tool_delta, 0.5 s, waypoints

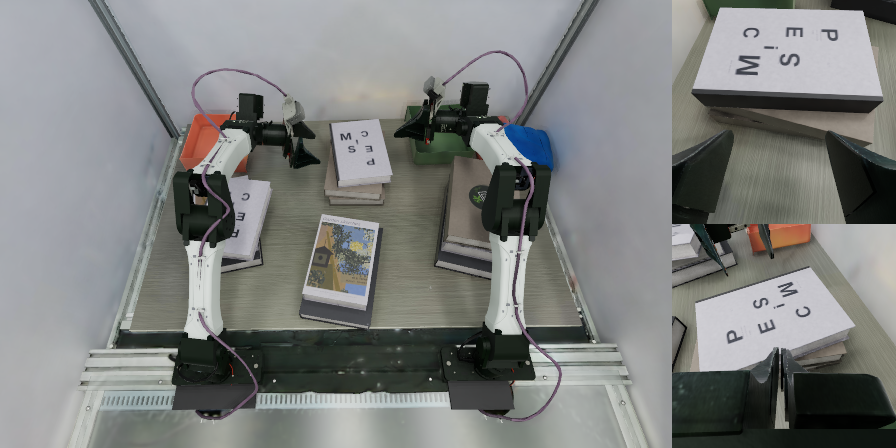R 166 687 690, -97 14 22, 23 9 97, 1. L -74 724 671, 95 28 17, 17 2 -98, 90. Camera 853, -1 87 50, 100 2 0

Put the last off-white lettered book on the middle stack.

R433510519493489507499 L484505544497491502503
